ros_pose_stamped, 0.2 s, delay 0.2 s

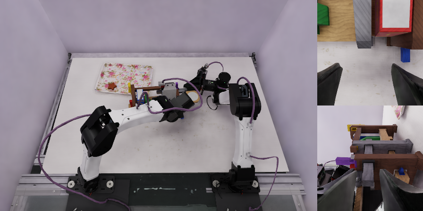R 446 -118 100, 17 99 0, -1 0 -100, 34. L 301 -19 104, 69 7 -72, 10 -99 1, 78. Camera -189 24 952, 53 -1 -85, 0 -100 0
right_pose: {position: {x: 0.4456, y: -0.1178, z: 0.0998}, orientation: {x: -0.703, y: 0.065, z: -0.056, w: 0.706}}
right_gripper: {position: 0.0343}
left_pose: {position: {x: 0.3013, y: -0.0190, z: 0.1045}, orientation: {x: -0.926, y: -0.049, z: -0.374, w: 0.017}}
left_gripper: {position: 0.0782}

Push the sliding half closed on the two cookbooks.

right_gripper: {position: 0.0338}
left_pose: {position: {x: 0.3022, y: -0.0180, z: 0.1054}, orientation: {x: -0.922, y: -0.049, z: -0.383, w: 0.018}}
left_gripper: {position: 0.0785}
